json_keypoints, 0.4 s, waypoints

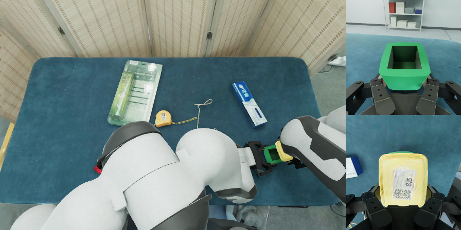R 337 -377 150, -3 9 -100, -97 -24 0, 72. L 342 -377 28, 26 -90 -34, -96 -28 0, 58. Camera 149 -3 870, 38 4 -93, 8 -100 -1
{"right": {"points": [340.1, -387.6, 269.7, 381.3, -365.7, 150.0, 292.5, -387.9, 150.4]}, "left": {"points": [309.9, -268.3, 68.5, 304.4, -387.7, 28.3, 379.0, -365.7, 27.9]}}

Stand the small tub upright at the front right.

{"right": {"points": [355.3, -429.4, 269.2, 363.2, -358.2, 169.6, 313.5, -371.6, 169.4]}, "left": {"points": [307.0, -271.8, 51.5, 320.0, -386.7, 14.2, 356.3, -376.4, 14.2]}}
